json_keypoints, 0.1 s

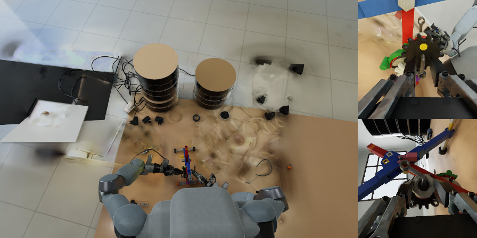R 284 -43 120, 70 71 -6, -5 -3 -100, 42. L 282 29 118, -17 -97 -18, -73 0 69, 22. Camera 66 52 1517, 40 -2 -92, -5 -100 0
{"right": {"points": [199.5, -128.0, 126.3, 285.1, -41.8, 150.4, 282.2, -43.7, 88.8]}, "left": {"points": [301.5, 145.7, 139.8, 266.5, 29.3, 132.4, 296.7, 29.5, 103.8]}}

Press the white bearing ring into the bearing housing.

{"right": {"points": [199.3, -127.5, 127.6, 285.1, -41.1, 157.9, 281.6, -43.3, 84.0]}, "left": {"points": [303.2, 142.6, 142.8, 268.5, 25.9, 136.7, 299.5, 26.0, 107.6]}}
